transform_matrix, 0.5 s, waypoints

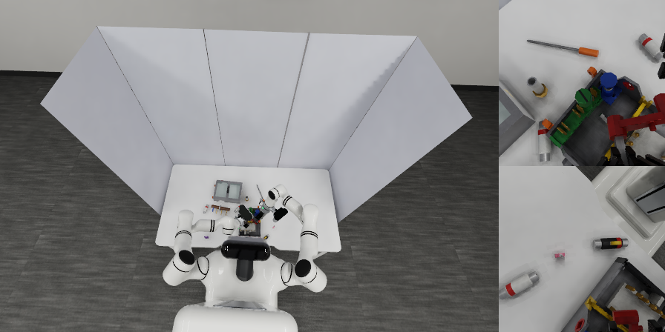R 332 -66 134, -14 21 -97, -68 69 25, 39. L 328 20 88, 37 -24 -90, -71 -69 -11, 10. Camera -82 -11 1504, 50 2 -87, 6 -100 1
right matrix: -0.717 -0.682 -0.145 0.332 -0.696 0.687 0.211 -0.066 -0.045 0.252 -0.967 0.134; gripper: 0.039
left matrix: 0.596 -0.712 0.373 0.328 -0.680 -0.694 -0.238 0.020 0.428 -0.112 -0.897 0.088; gripper: 0.010

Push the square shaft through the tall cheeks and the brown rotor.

right matrix: -0.970 -0.184 -0.162 0.315 -0.208 0.967 0.148 -0.170 0.129 0.178 -0.976 0.147; gripper: 0.025
left matrix: 0.591 -0.764 0.257 0.317 -0.623 -0.636 -0.456 0.019 0.512 0.109 -0.852 0.085; gripper: 0.000
